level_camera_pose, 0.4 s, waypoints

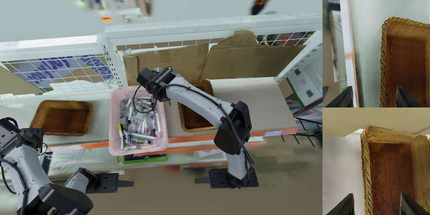R 47 620 382, 32 80 52, 91 -40 6, 46. L -539 647 168, -49 81 31, 2 -34 94, 45. Camera 790, -2 90 44, 100 2 0
R512655346532580552591460506046 L365662292451581531502466594045

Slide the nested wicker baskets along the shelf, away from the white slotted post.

R512655345531580551592461506046 L366660294453580536505461592046
